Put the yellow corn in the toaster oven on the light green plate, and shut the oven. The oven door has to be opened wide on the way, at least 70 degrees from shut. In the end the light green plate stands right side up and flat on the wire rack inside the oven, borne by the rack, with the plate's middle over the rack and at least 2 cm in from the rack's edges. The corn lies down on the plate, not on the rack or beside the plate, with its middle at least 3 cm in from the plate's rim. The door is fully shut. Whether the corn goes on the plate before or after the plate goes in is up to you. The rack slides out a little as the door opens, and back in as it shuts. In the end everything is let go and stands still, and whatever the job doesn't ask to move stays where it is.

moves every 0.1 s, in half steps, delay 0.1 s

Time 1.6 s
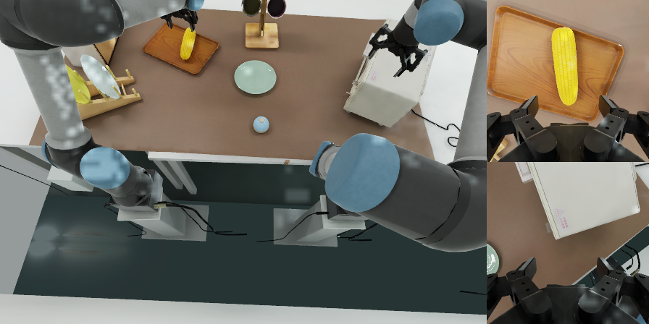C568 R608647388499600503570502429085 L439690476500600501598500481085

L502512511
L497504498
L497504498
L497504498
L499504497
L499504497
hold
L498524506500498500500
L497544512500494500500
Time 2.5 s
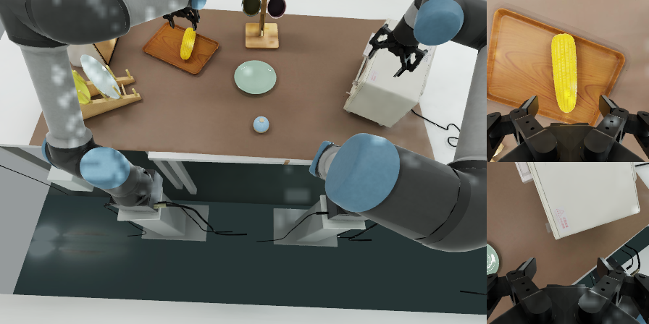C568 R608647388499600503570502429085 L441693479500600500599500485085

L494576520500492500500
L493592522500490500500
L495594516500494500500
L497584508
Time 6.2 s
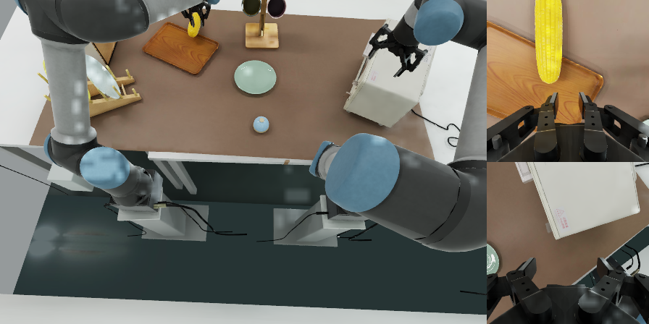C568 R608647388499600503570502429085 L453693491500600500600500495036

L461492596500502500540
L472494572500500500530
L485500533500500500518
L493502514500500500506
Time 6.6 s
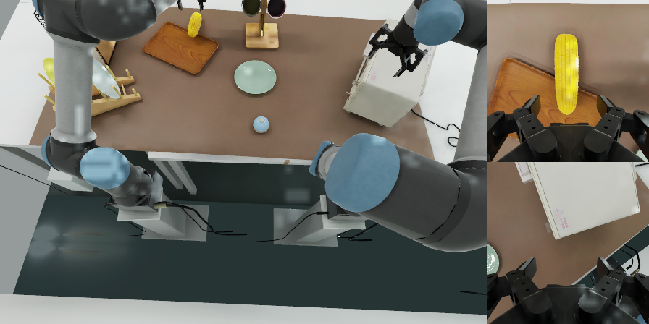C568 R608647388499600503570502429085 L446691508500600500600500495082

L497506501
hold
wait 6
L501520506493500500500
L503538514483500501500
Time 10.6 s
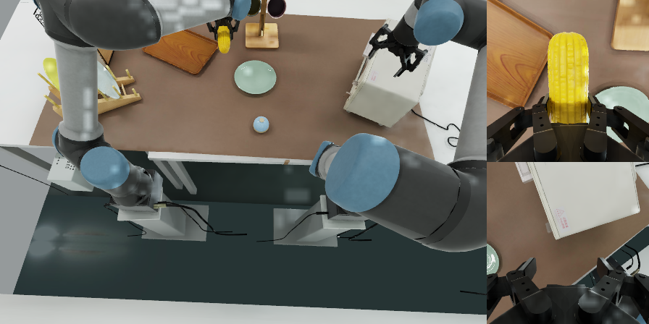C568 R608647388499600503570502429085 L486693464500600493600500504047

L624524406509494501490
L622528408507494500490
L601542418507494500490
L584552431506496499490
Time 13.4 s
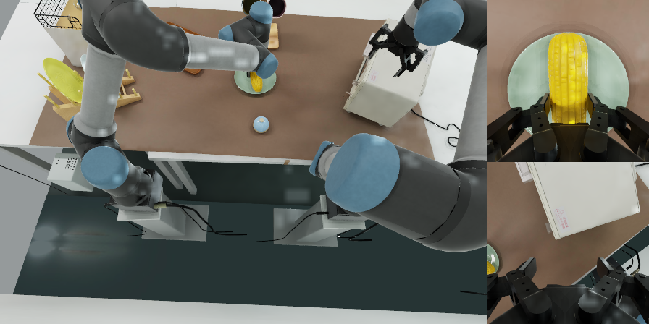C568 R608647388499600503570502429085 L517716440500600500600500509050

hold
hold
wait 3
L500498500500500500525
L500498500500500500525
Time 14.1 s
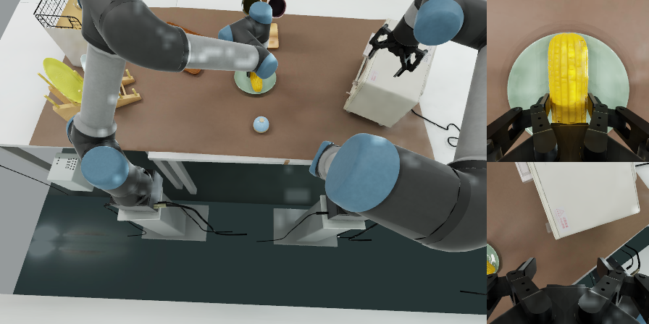C568 R608647388499600503570502429085 L517716440500600500600500509050

L500498500500500500524
L500498500500500500512
hold
hold
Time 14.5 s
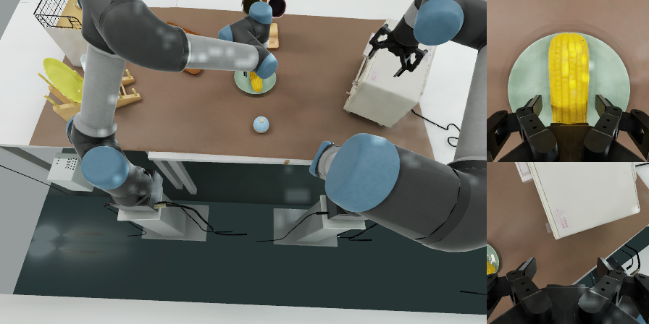C568 R608647388499600503570502429085 L517716440500600500600500509075

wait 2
L502468501
L502438501
L489388495500500500505
L478362490500500500505
L437356476500500500505
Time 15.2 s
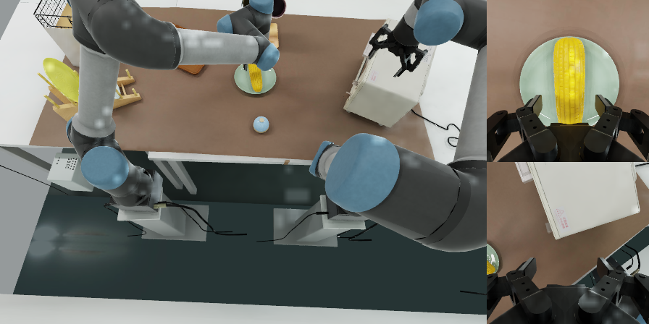C568 R608647388499600503570502429085 L516703439500600500600500509077

L408372466
L375394454
L368404449
L356422449
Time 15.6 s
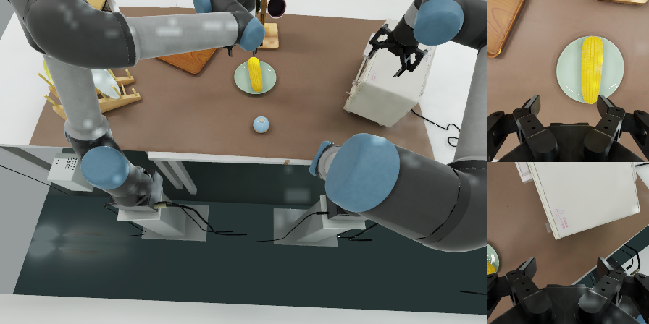C568 R608647388499600503570502429085 L499680433500600500600500509080

L351432450
R499510531494494491500 L345446451
R498520561488490482500 L342452449
R498532602482482469490 L341456451
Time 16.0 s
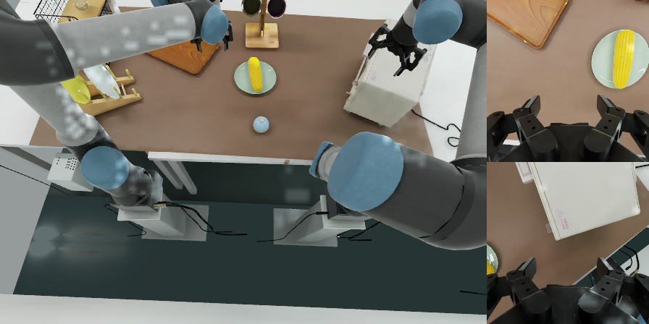C568 R608648389500600502571501429085 L476668425500600500600500509080

R499536619480480465490 L340456452
R497538632478478461484 L342456454
R499538633478478461493 L341458451
R499548629478478461491 L343458452
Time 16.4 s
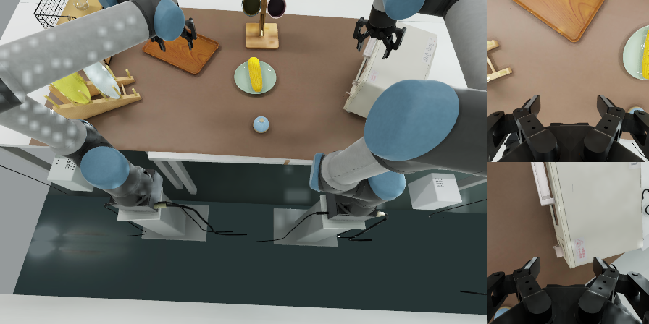C568 R608654408521597490576478440074 L447660417500600501600500509080

R499558626478478464500 L343458452
R498570613480482468500 L361462457
R497574603484484470500 L378468460
R498564575488488478500 L412478471
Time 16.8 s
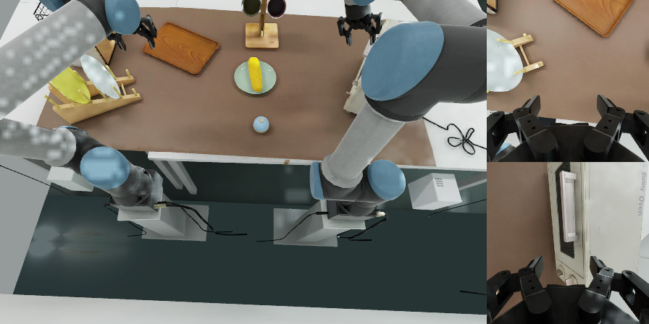C568 R608666433546587481575450457066 L416650408500600501600500509080

R498548558492490483500 L432486479
R500524529496496492500 L469496489
R499510516 L486500496
hold
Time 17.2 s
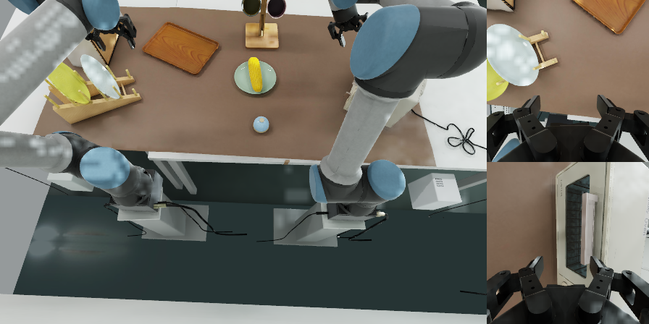C568 R607674441555581479572441463066 L405647404500600501600500509080

R499500504
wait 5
R520514494507500512500
R538530489513498523500
R542536487513498523500
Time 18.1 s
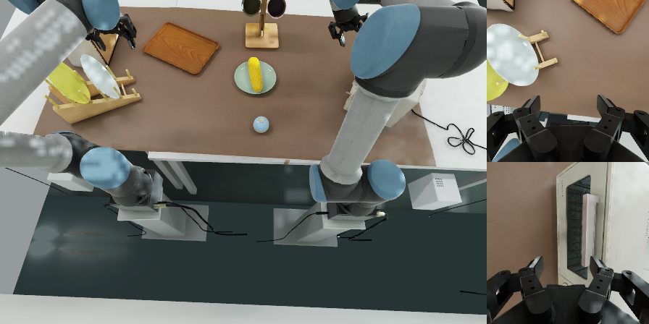C568 R609676441552583481574445462066 L405648404500600500600500509080

R530528491507498514500
R519522493
R515522491
R509512494
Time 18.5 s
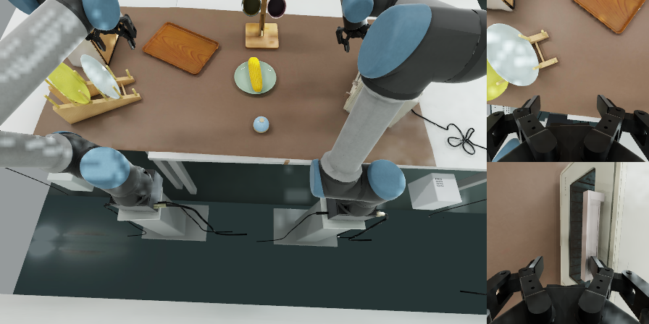C568 R615681440545588485579453460066 L405648404500600500600500509080

R503506495
R491504503499500497500
R480508508500498493500
R463516516500496486500
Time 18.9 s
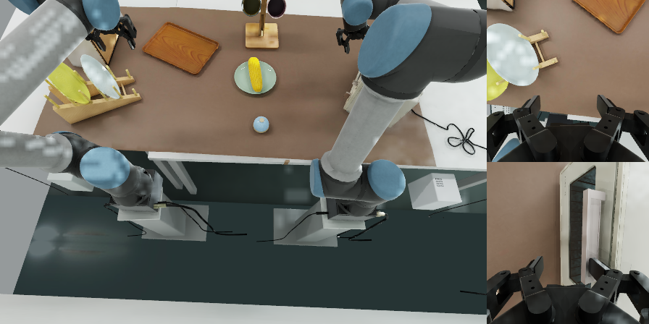C568 R614682440546588485578452460066 L405648404500600500600500509080

R452522521499496483500
R446532524499494480500
R446538524498494477500
R450544522498492477500
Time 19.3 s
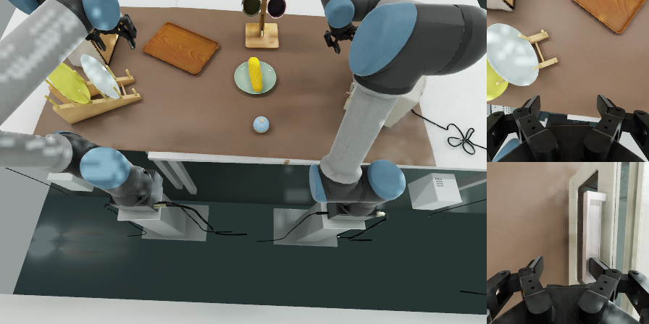C568 R606687444556582487574444462066 L405648404500600500600500509080

R451548523498494477500
R458552520499494480500
R459556519497494479500
R466558516497492479500
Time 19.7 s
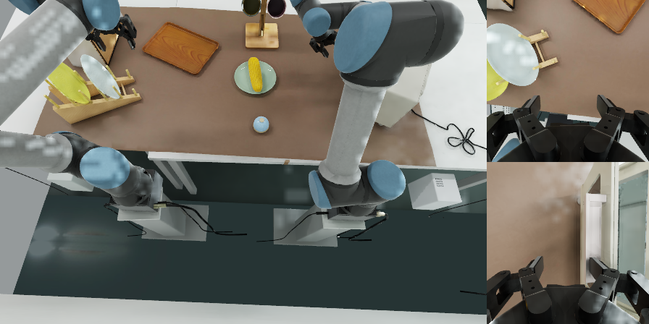C568 R598695449567573489567434466066 L405648404500600500600500509080

R467562514497492479500
R473564511499492480500
R477564509499492480500
R467536507497494486500
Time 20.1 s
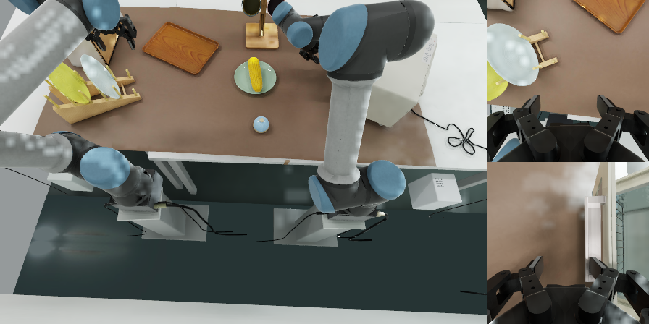C568 R592706452576564492559425469066 L405648404500600500600500509080

R456506505497498493500
R455486504
R463488502
R478496500
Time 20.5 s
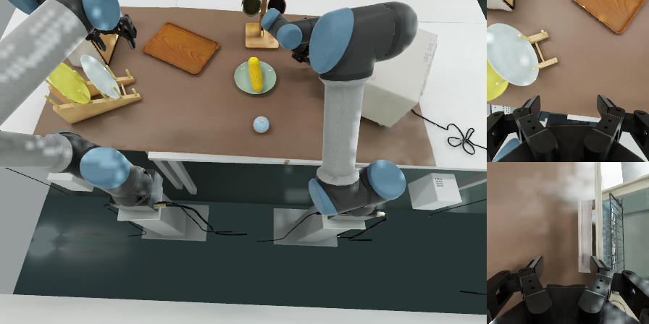C568 R585707453579560492556423471066 L405648404500600500600500509080

R489500498
hold
hold
hold
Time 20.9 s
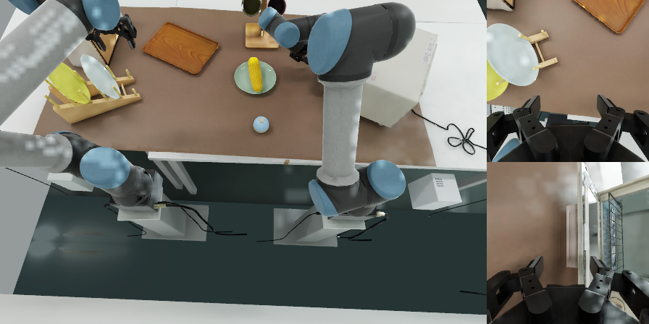C568 R583707453579560492556423471066 L405648404500600500600500509080

hold
hold
hold
hold
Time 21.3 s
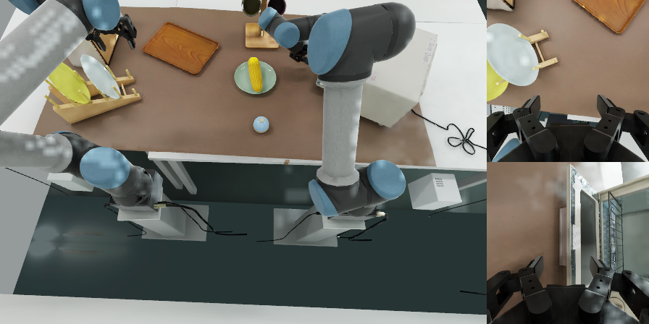C568 R583707453579560492556423471066 L405648404500600500600500509080

R489474498
R476448496
R434434488496484502489
R398438481492468502489
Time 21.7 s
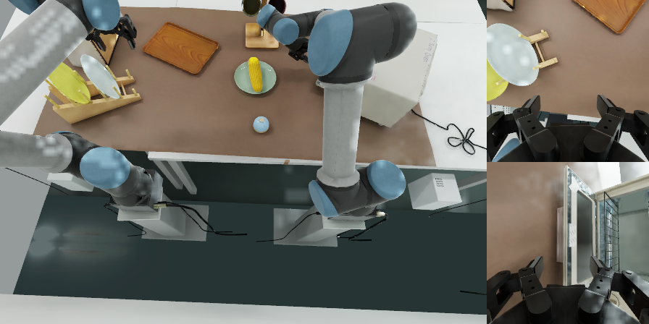C568 R580703452579560492556422472065 L405648404500600500600500509080

R369456474486454503478
R363468472484452502488
R361478471483450503477
R361478471483450503488
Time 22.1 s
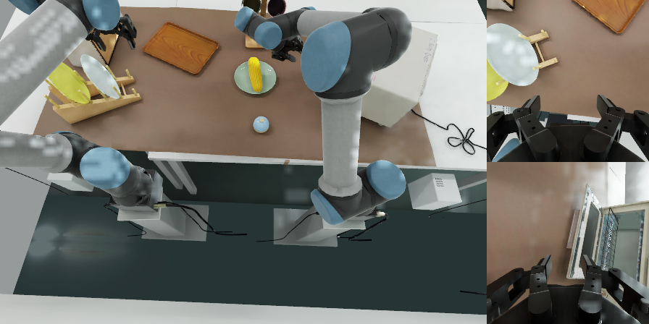C568 R558696447579561508562421496042 L405648404500600500600500509080

R361482471486458503482
R359486470490466501493
R359492470498482496494
R361498468502492494500
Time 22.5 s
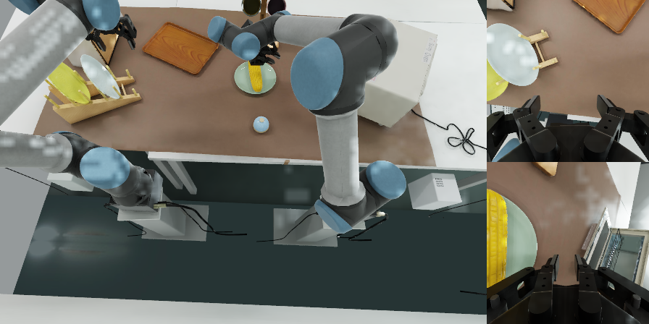C568 R533695441574563522561423518024 L405648404500600500600500509080

R359502470504500491500
R359504470504500491500
R364516471504500491500
R367528470504500493500
